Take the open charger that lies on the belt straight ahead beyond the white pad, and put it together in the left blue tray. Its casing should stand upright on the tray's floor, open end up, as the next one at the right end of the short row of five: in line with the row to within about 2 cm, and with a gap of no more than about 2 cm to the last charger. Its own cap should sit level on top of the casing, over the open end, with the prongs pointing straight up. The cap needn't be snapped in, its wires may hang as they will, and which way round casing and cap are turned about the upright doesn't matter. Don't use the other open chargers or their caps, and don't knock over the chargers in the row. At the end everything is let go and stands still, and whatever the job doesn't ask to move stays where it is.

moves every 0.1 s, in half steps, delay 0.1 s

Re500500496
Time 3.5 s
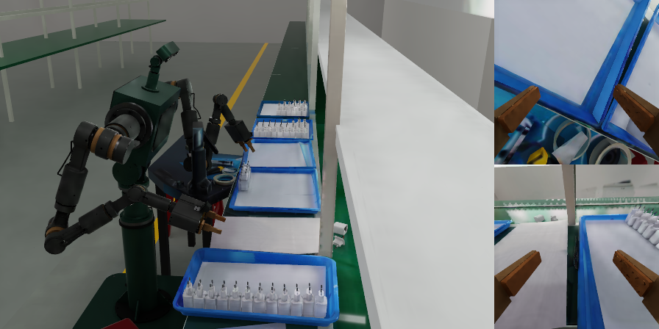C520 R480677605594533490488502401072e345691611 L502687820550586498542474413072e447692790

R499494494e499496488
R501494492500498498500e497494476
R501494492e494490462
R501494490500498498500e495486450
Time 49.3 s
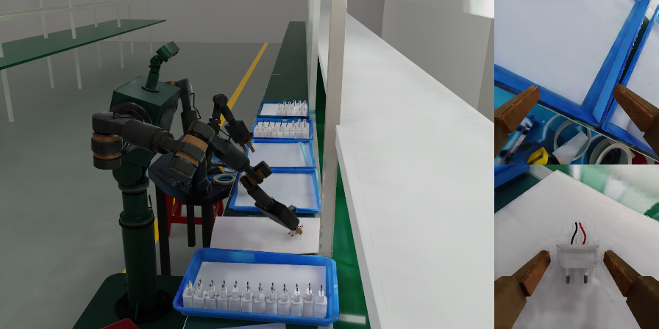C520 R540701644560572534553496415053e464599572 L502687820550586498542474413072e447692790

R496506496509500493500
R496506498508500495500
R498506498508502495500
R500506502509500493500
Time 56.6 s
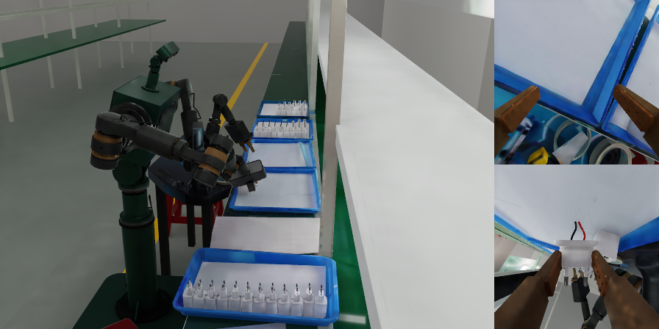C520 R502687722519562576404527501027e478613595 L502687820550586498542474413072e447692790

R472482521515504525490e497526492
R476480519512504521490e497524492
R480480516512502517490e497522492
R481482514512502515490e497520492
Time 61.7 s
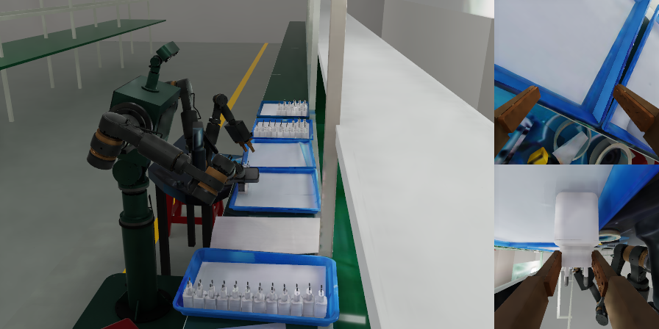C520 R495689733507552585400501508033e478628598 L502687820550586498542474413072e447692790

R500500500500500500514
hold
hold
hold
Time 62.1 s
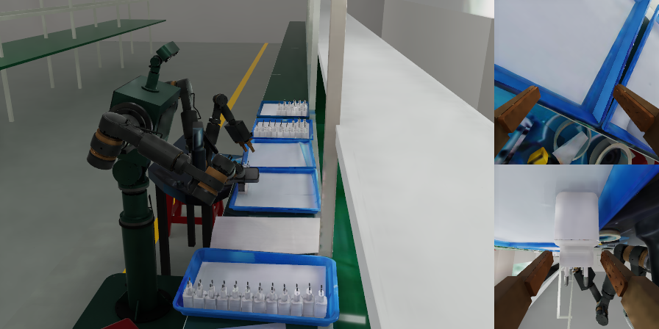C520 R495689733507552585400501508047e478627598 L502687820550586498542474413072e447692790

hold
R499494494
R499488488
R498484484
R500484478
R500486482
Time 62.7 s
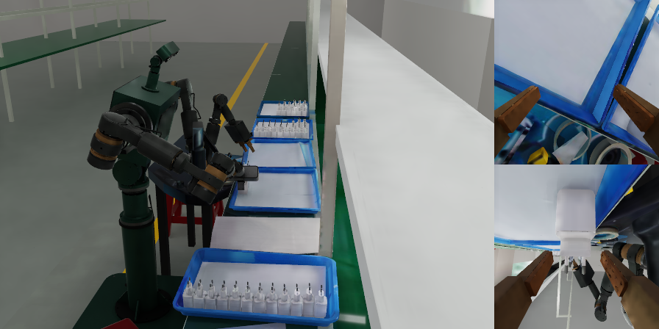C520 R494686730507552585400501507047e477625596 L502687820550586498542474413072e447692790

R500484484
R500480482
R500482484
R500482486
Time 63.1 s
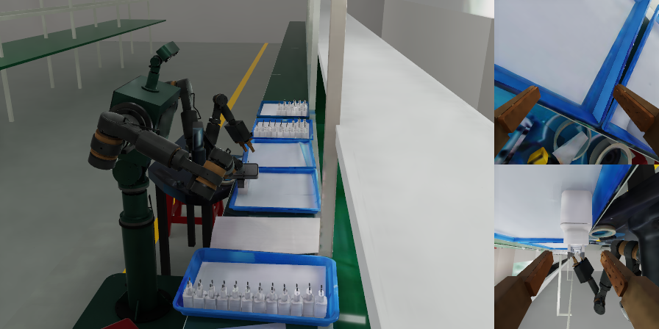C520 R494682727507552585400501507047e477620592 L502687820550586498542474413072e447692790

R498478484
R498480486
R501484488
R501486488
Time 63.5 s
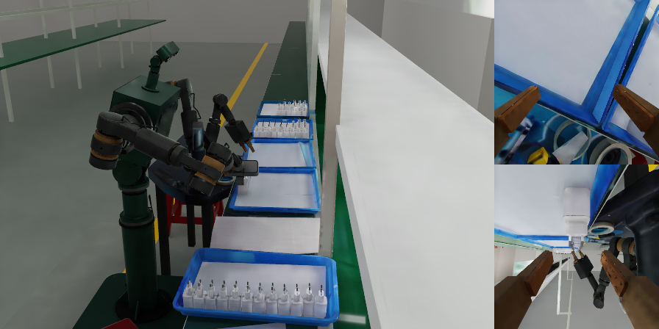C520 R494678724507552585400501507047e476616590 L502687820550586498542474413072e447692790

R501492492
hold
hold
hold
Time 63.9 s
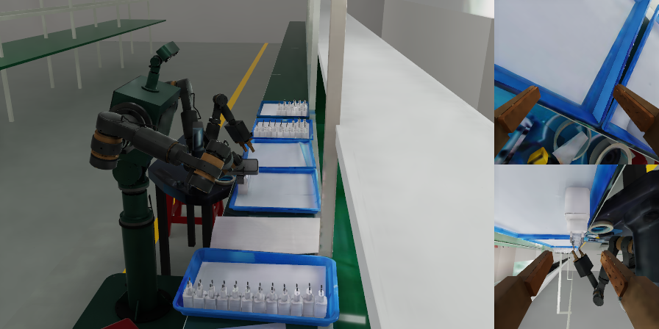C520 R494677723507552585400502507047e475614589 L502687820550586498542474413072e447692790

hold
hold
hold
hold
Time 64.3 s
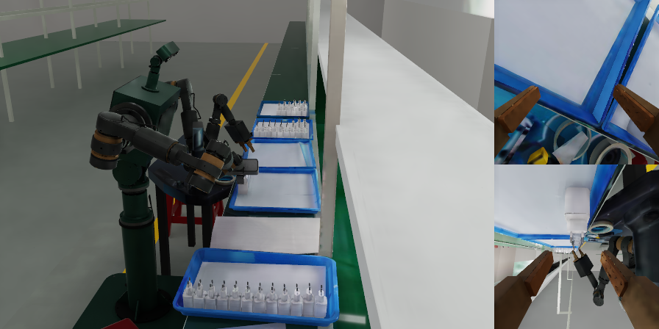C520 R494677723507552585400501507047e475614589 L502687820550586498542474413072e447692790

hold
hold
hold
hold
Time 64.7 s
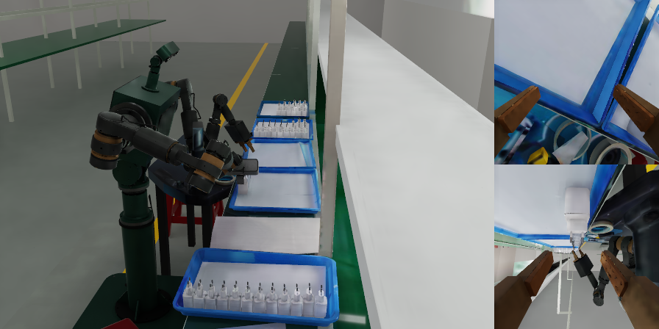C520 R494677723507552585400501507047e475614589 L502687820550586498542474413072e447692790

hold
hold
hold
hold
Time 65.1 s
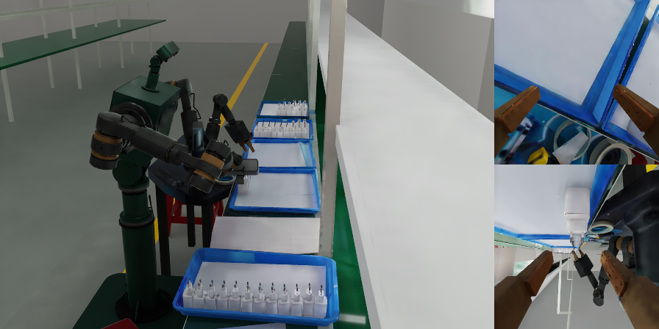C520 R494677723507552585400501507047e475614589 L502687820550586498542474413072e447692790

done
